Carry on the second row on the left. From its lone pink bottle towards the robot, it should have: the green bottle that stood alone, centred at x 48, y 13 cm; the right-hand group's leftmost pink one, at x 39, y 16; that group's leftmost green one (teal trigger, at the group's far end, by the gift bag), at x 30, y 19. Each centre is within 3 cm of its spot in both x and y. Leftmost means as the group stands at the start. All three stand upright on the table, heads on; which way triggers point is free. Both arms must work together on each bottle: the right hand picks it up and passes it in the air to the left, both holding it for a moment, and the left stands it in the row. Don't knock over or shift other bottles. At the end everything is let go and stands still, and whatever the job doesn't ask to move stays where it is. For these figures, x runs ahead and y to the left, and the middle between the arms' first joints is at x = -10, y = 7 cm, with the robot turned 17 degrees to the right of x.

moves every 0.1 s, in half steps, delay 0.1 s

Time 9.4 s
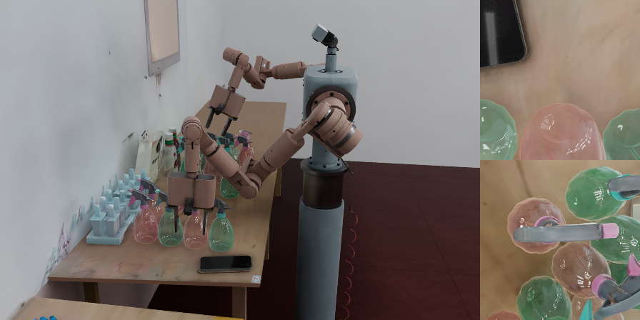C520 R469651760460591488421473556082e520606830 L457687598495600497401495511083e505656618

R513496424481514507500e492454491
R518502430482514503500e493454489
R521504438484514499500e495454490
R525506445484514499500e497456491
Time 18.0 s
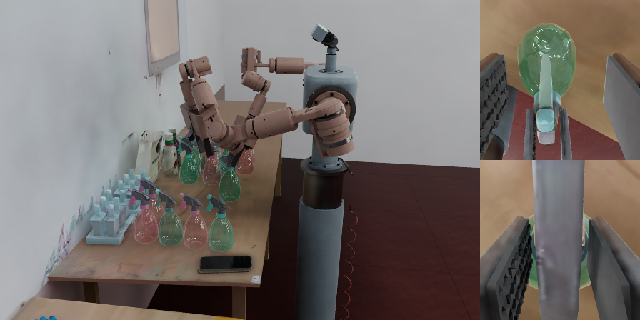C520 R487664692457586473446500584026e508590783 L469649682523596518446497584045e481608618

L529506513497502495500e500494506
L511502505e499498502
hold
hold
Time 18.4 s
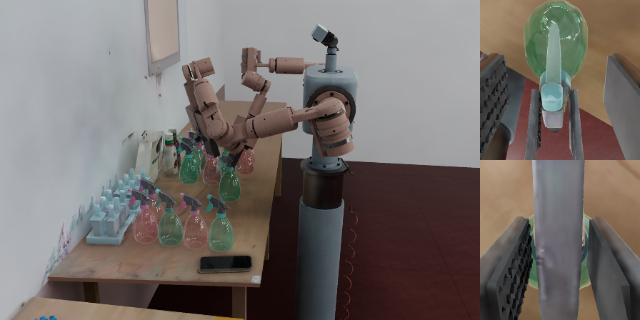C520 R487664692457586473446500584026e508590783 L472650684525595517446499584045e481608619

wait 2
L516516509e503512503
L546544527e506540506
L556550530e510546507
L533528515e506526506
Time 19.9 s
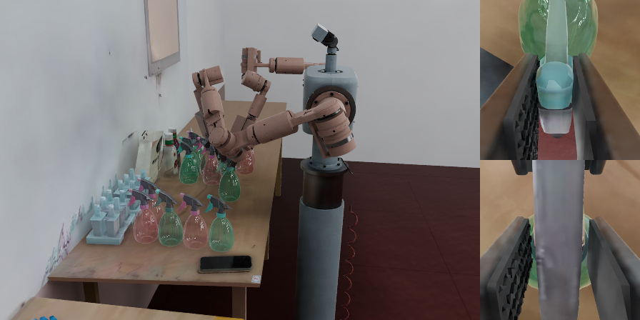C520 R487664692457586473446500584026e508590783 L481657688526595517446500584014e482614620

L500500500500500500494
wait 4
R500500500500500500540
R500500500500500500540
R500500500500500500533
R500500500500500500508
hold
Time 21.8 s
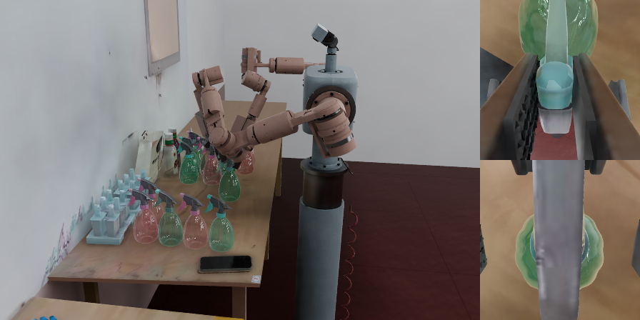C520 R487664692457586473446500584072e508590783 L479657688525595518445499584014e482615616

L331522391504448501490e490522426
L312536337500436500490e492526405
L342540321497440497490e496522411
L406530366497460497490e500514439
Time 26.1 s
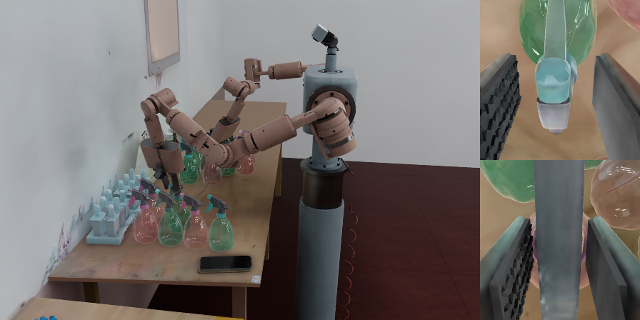C520 R465678768456586524549500587025e513607817 L436671649515595527413500549034e481621600

R500500500500500500476
R501490498 L500488500500500500510
R501478496 L500476500500500500510
R504474495 L500472500
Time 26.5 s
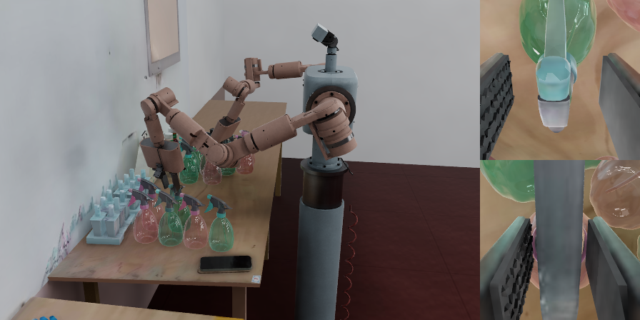C520 R466677768456586524549500587025e513605816 L436669649515595527413499549044e481620600

R502470494 L500470500
R502472494 L499470502
R502472492 L499470502
R502472494 L500470500
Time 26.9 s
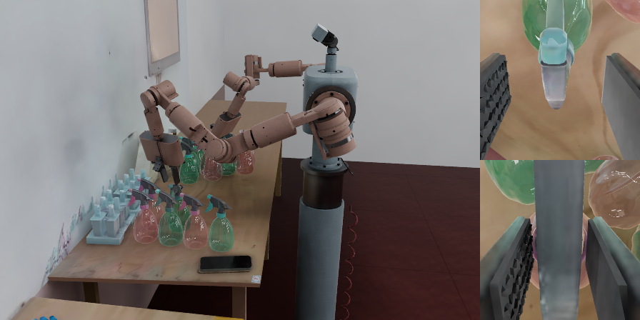C520 R466671767456586524549500587025e512601815 L436663649515595527413499549044e480616600

R500472494e497466495 L500470500
R499482496e497470495 L499482502
R498492499 L499494502e501500511
Le501504509
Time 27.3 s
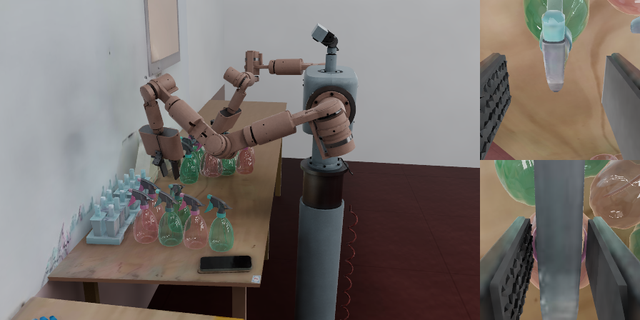C520 R467667766456586524548500588025e512598815 L436659649515595527413499549044e479613601

hold
hold
hold
hold
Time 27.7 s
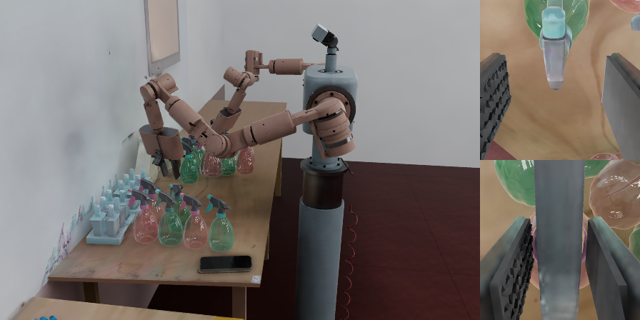C520 R466667766456586524549500587025e511597813 L436659649515595527413499549044e479614602

hold
R499500475500492500490e495496488
R497498409499468497490e486484456
R502496327497438495490e479470420
R519492263497420497490e477460386
R545488233498410499490e485454366
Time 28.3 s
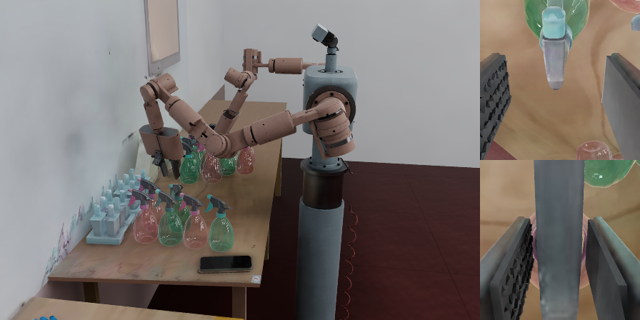C520 R467667734452588505511501599025e509592800 L436659649515595527413499549044e479614602

R570488235499408502490e497452363
R584490264499416504490e508456375
R579494321498434506490e512466401
R555496389499460504490e512480435
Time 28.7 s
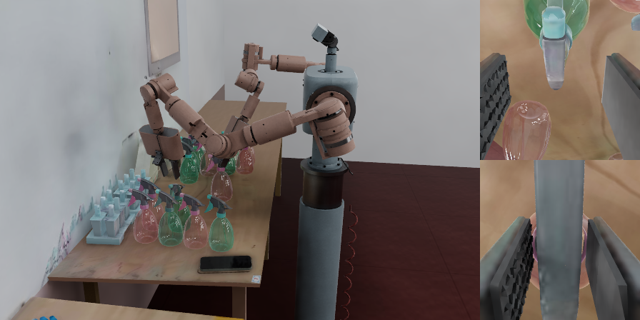C520 R483665686456587475452501588025e509584777 L436659649515595527413499549044e479614602

R524498457501484503490e505492470
R507500492
hold
hold
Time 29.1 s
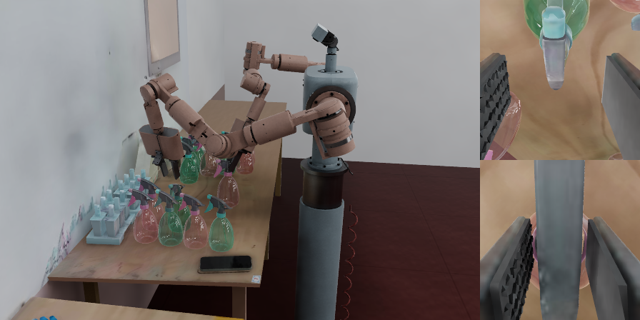C520 R486665681457586473447500585025e510583771 L436659649515595527413499549044e479614603

hold
L516492517500508500500e500500506
L560474565501528503500e502498521
L616460605504550501500e503500539
L655460609502562501500e505498550
L655470582498560499500e506498548
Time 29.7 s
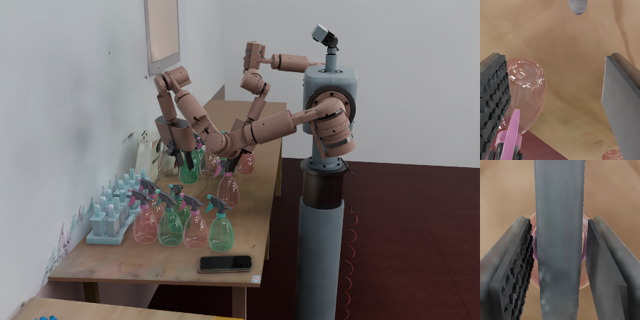C520 R486665681457586473447500585025e510583771 L457652667522595523431498573044e480613608

L610484545496544501500e504498535
L547494517497518501500e502498515
L511498504
hold
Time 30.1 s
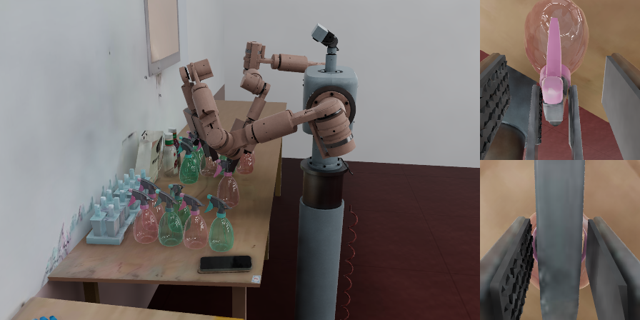C520 R486665681457586473447500585025e510583771 L471650673526595517446499584044e481613613

hold
hold
L514518509e505518504
L544548526e513550512
L556554530e517558514
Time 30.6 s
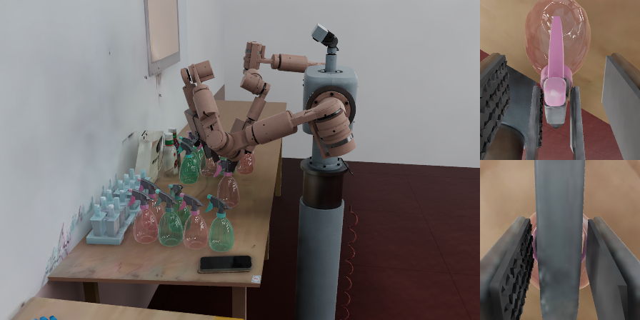C520 R486665681457586473447500585025e510583771 L475654674525595517445500584044e481616613

L535530517e510532509
L509508505
hold
hold
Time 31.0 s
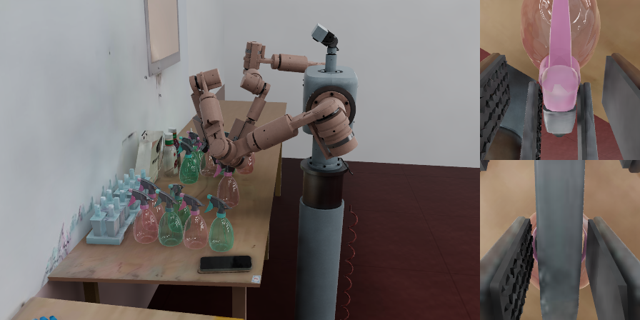C520 R486665681457586473447500585025e510583771 L479658676526595516446500584044e483622614

hold
L500500500500500500464
L500500500500500500464
L500500500500500500485
L500500500500500500494
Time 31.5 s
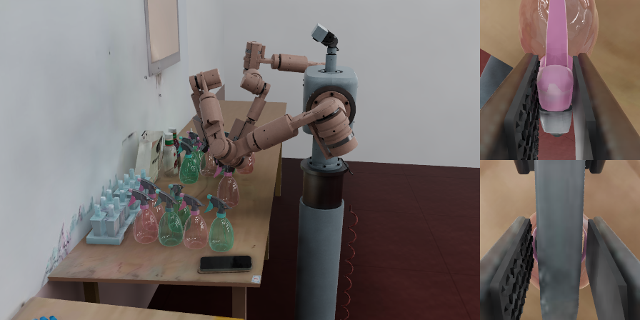C520 R486665681457586473446500584025e510583771 L479658677526595517446500584014e483622615

L500500500500502500494
L500500500500500500494
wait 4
R498500499500500500540
R500500500500500500540
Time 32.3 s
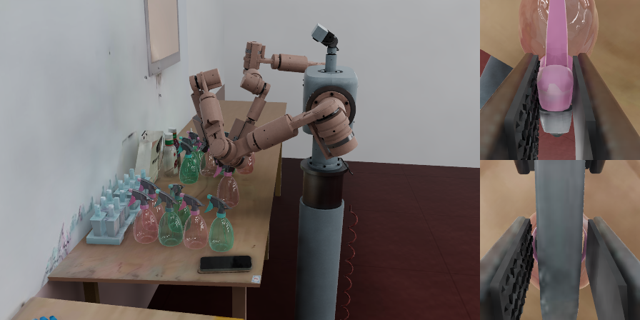C520 R486665681457586473447500584039e510583771 L479658677525595517446500584014e483622615

R501500498500500500533
R500500500500500500509
hold
hold
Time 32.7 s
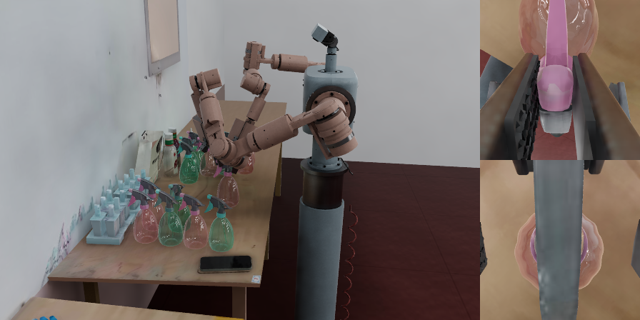C520 R486665681457586473447500585072e510583771 L479658677525595517446500584014e482622613

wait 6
L477510468e494502471
L430530395e487506408
L400542331e488506362
L420534352e495502381
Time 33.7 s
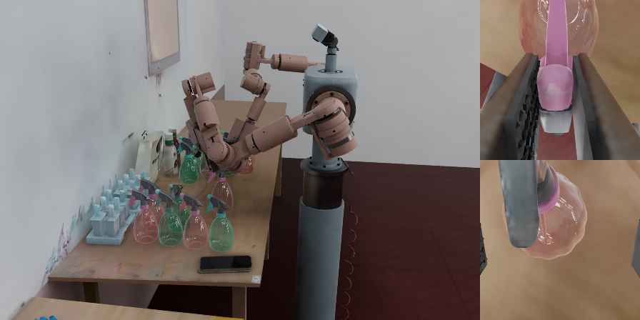C520 R486665681457586473447500585072e510583771 L467663659525595517448498586014e481622603

L462516425e499498441
L491504481
hold
hold
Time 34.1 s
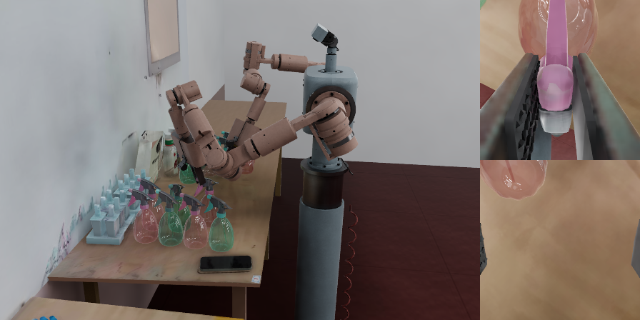C520 R486665681457586473447500585072e510581775 L463665649525595517446500584014e481622592

hold
R457504545503518499500e498492520
R358508667508562496500e497474570
R272498815507612498500e503452626
R347490729504578501500e505464592
R373470760501580504500e516462597
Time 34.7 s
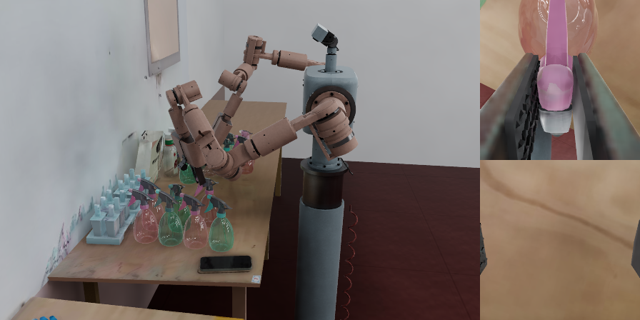C520 R454665725451587502498496600072e510576789 L463665649525595517446500584014e481622592

R376458824496604505500e527456615
R420466731498570506500e521470580
R470478623497536503500e514484544
R489488557497518501500e506492521
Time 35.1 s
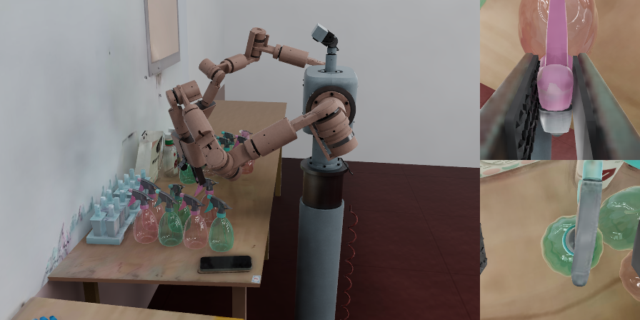C520 R438659767456587522545500589072e513570804 L463665649525595517446500584014e481622592

R493494529500508500500
hold
hold
hold
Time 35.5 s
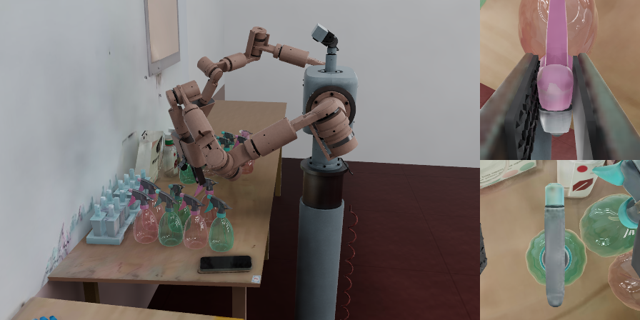C520 R437658772456586525549500587072e514570806 L463665649525595517446500584014e481622592

hold
R501512498500500500485 L496504499
R503524497500500500485 L490510497
R503528497500500500493 L489512496
R503530497 L489514496
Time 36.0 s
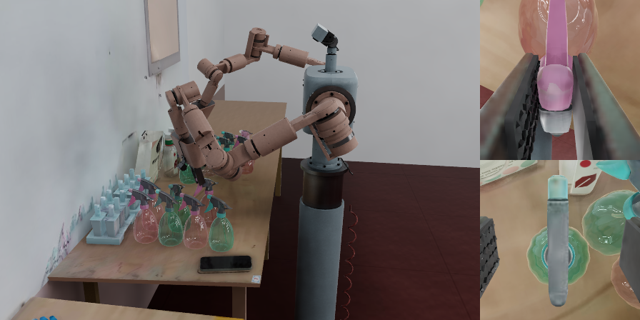C520 R437662772456587524549500587058e513571805 L462666649525595517447499585014e481623592

R503530497 L489514496
R503530497 L487514494
R503530497 L487514494e503510509
R503530497 L489514495e503512511
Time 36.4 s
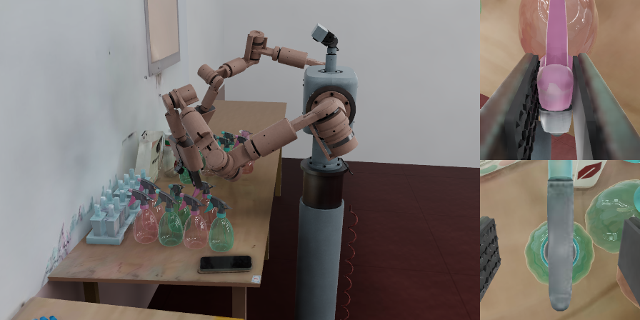C520 R438668771456587524549500587058e512574805 L458669647525595517446499584014e481623592

R503520499 L494508500
R503520499 L498504499
R500526500 L500504500
R500530500 L500504500
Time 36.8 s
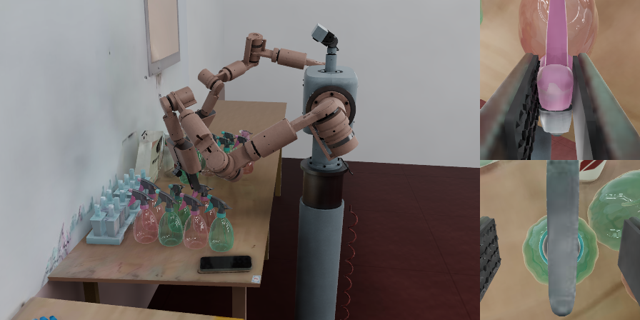C520 R438672770456587524549500587058e512577804 L458670647525595517446500584014e482625592

R500530500 L500504500
R502528501 L500504500
R502524501 L500504500
R500514500500500500460 L500502500500500500521e503508509
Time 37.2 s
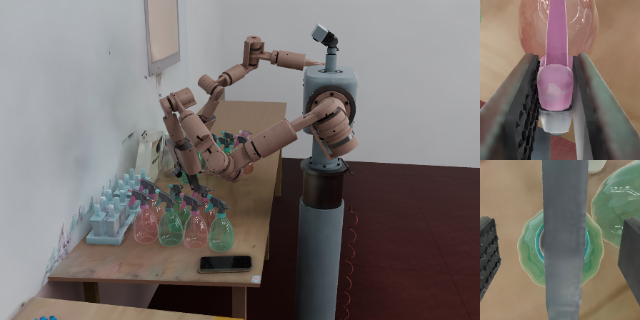C520 R438678770456587524549500587058e511580804 L458671647526595517446499584014e482625592

R500504500500500500460 L500502500500500500521e501506509
R499500502502500501465 L499502502501500498509
R499500502502500501476 L500500500
R500500500500500500476
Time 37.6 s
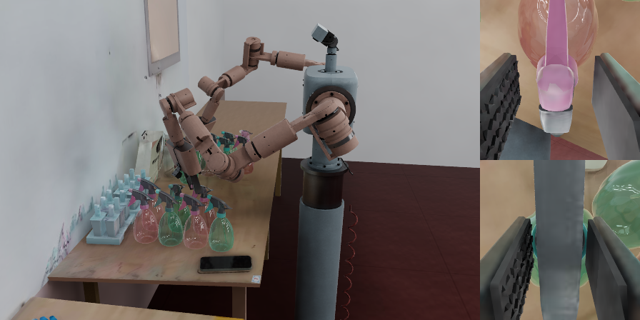C520 R438678770456586524548500587025e511580804 L458672647526595517446500584034e482626593

R500500500500500500476
R501488498 L500488500500500500510
R502478494 L500476500500500500510
R500472494 L498470499
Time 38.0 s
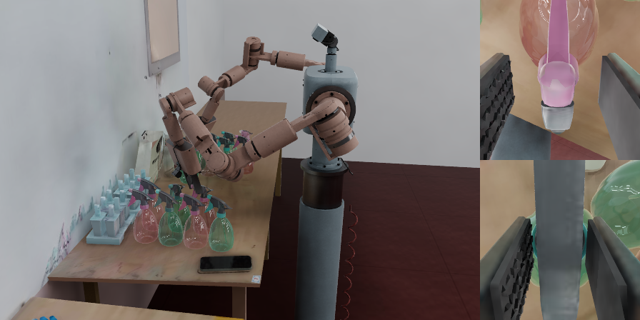C520 R438677770456586525549500587025e511579803 L458670647526595517446500584043e482625593

R500472494 L500470500
R500472494 L500470500
R500472494 L500472500
R500470494 L499470502e497488516
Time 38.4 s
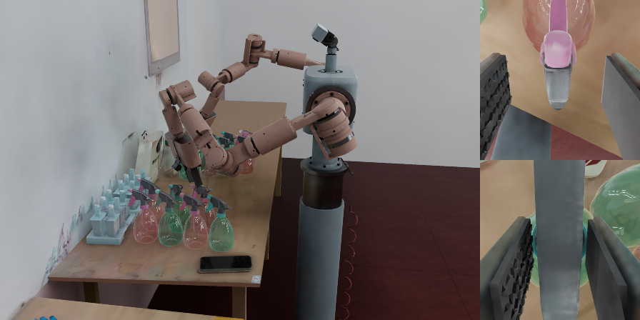C520 R439671769456586525549500587025e511576803 L458663647525595517446499584044e481621594

R500472494 L499470502e497488516
R499482496 L499482502
R501494498 L500494500
hold
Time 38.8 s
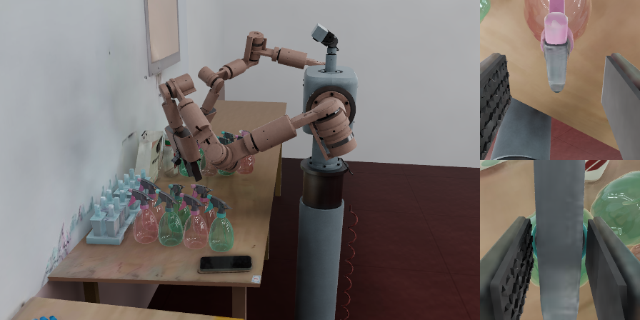C520 R439668768456586525549500587025e512574802 L458659647525595517446499584044e480619596

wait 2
R504500472498490499490e498502493
R522502402499466496490e495504475
R553500315500434494490e490508451
R591496248498408493490e490510432
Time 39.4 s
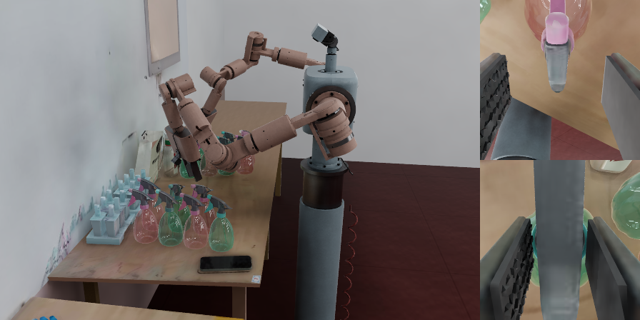C520 R444667749453587514525498597025e511575797 L458659647525595517446499584044e480619596

R628486222497396495490e491512422
R658474229496394501490e494514419
R666468263494402505490e498514424
R648468322494422505490e501510437
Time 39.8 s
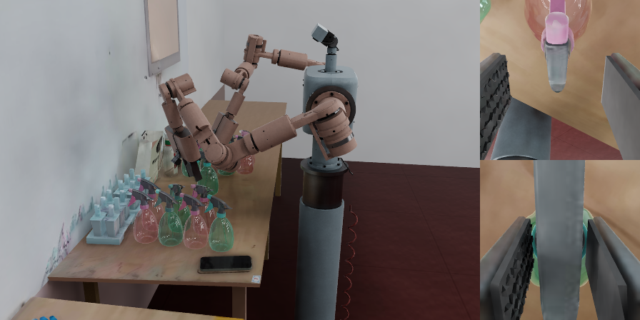C520 R473663695458588477452499587025e510577784 L458659647525595517446499584044e480619596

R595478396497454503490e502506461
R540490458497482501490e501504484
R509498492
hold
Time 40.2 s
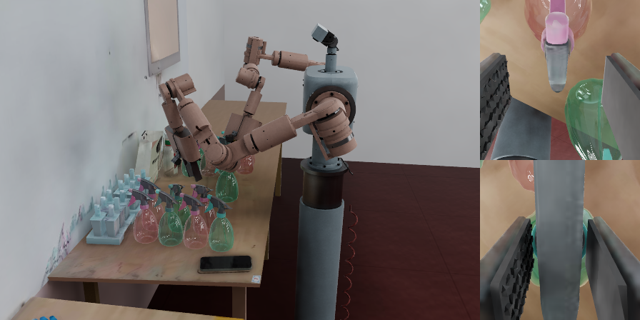C520 R486660681462587467434500575025e510578777 L458659647525595517446499584044e480619596

hold
hold
L501496509e499496502
L509484526499494502500e498488508
L519468548501490503500e495480511
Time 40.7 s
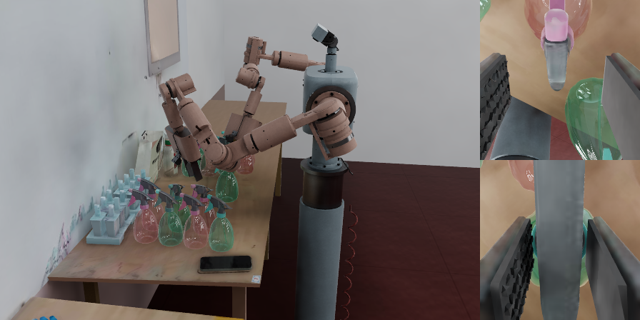C520 R486660681462587467434500575025e510578777 L459659649525595517443500582044e480618597

L530458564503490503500e493470515
L541454571501488503500e492464519
L550456568500488500500e493464521
L551460560500490500500e496466520
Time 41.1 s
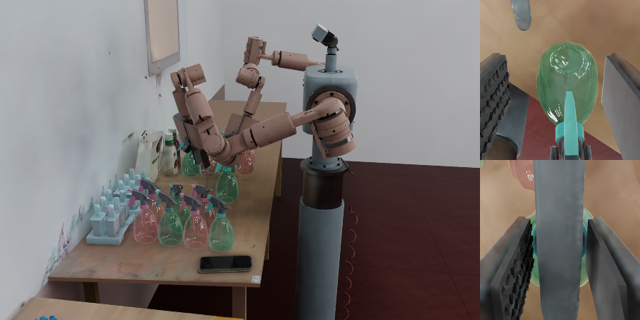C520 R486660681462587467434500575025e510578777 L467650663523595520435499576044e479612600

L545470545500494500500e497472516
L529482528500496500500e497482510
L512494510e499492504
hold
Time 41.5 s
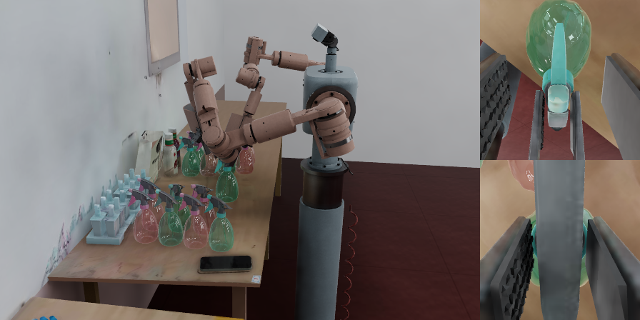C520 R486660681462587467434500575025e510578777 L473646670522595521432499573044e478608602

hold
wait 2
L512516514e501512509
L538544539e507536523
L547550544e509544526
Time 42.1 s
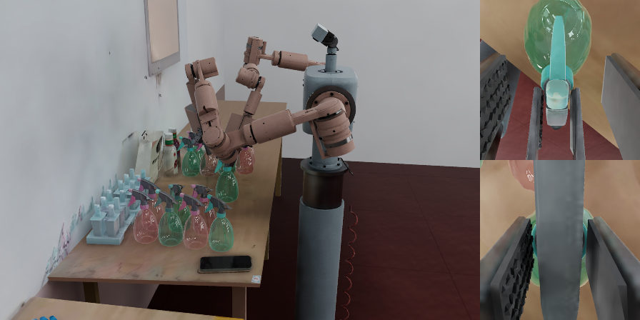C520 R486660681462587467434500575025e510578777 L476649673522595521432499573044e478610603

L528528523e505524516
L509508505
hold
hold
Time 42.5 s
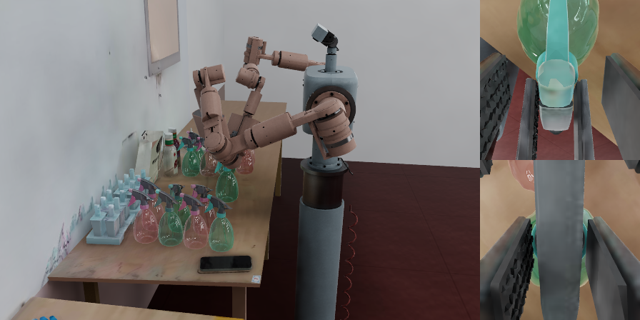C520 R486660681462587467434500575025e510578777 L480653676522595521432499574044e479614606

hold
L500500500500500500464
L500500500500500500464
L500500500500500500486
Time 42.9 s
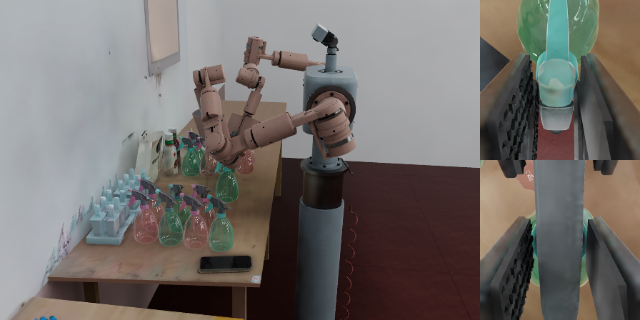C520 R486660681462586467434500575025e510578777 L480653676522595521432499574013e479614606

L500500500500500500495
L500500500500500500495
L500500500500500500495
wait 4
R500500500500500500522
R500500500500500500522
R500500500500500500513
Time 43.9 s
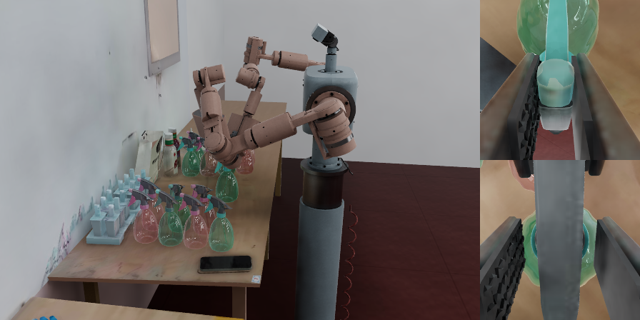C520 R486660681462586467434500575045e510578777 L480653676522595521432499574013e479614606

hold
hold
hold
R505490504500500500526
R510480509500500500526
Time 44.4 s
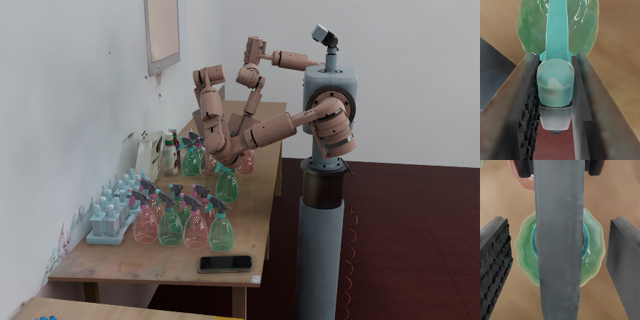C520 R486660682462587467434500575063e510577778 L480653676522595521432499574013e479614606

R512476510500500500509
R511476512
R511476512
R511474512
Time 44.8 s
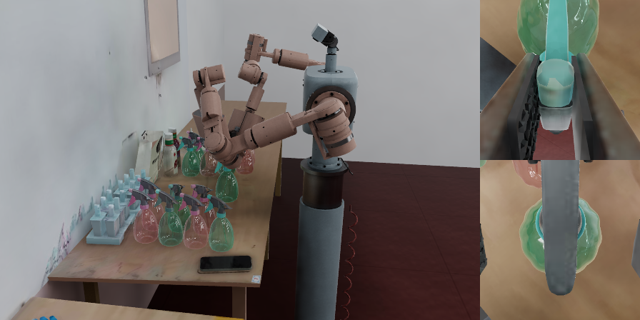C520 R489655684463587467434500575072e511574780 L480653676522595521432499574013e479614606

R512474510
R511474512
R506484508e500500506
R501494503e497508501
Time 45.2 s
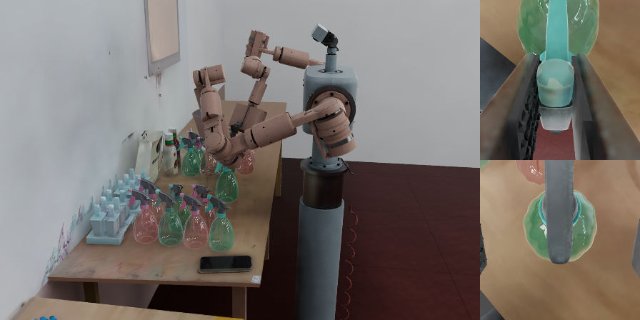C520 R491650686462587467434500575072e511572781 L480653676522595521432499574013e479614606

hold
hold
hold
L502506482500508500490e500504487
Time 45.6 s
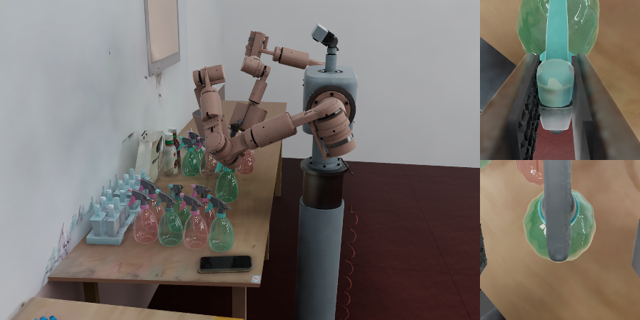C520 R491650686462587467434500575072e511572782 L480653676522595521432499574013e479615603

L511524438500524500490e499516449
L526542389500540500490e503528411
L539550359498550499490e510534388
L542546364496546499490e514528395
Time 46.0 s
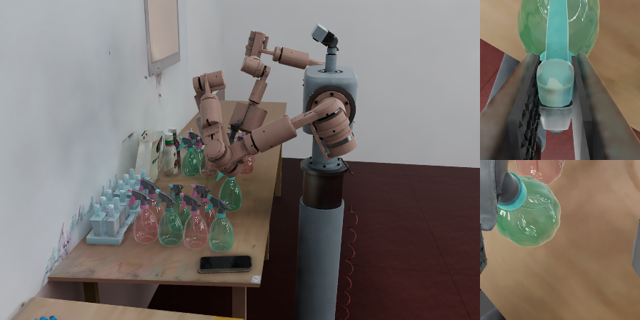C520 R491650686462587467434500575072e511572782 L485659658527595515456498590013e480619593

L532530405498530499490e512518426
L514512460498510499490e506508466
L503504490
hold
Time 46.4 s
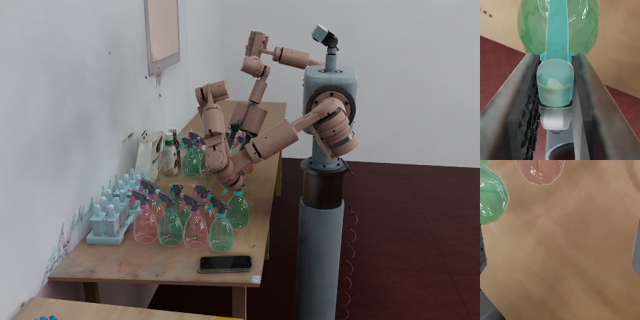C520 R491650686462587467434500575072e511572782 L489663645528595510468500595013e482622581

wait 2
L492508500
L484516499
L480520498
L479520500
